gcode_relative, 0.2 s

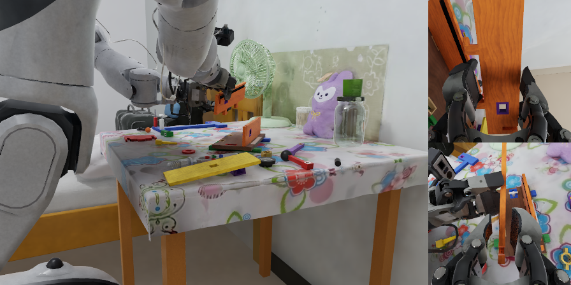R 373 -17 167, 66 67 -34, 67 -73 -14, 24. L 417 40 145, 88 -46 -9, -1 -22 97, 52. Camera -22 -813 207, 41 89 -20, 91 -42 0

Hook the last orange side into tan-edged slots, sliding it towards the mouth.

T1 G91 G1 X0.0 Y0.0 Z0.0 A0.0 B0.0 C0.0 S24.4
T2 G91 G1 X0.8 Y0.6 Z0.1 A0.0 B0.0 C0.0 S17.0
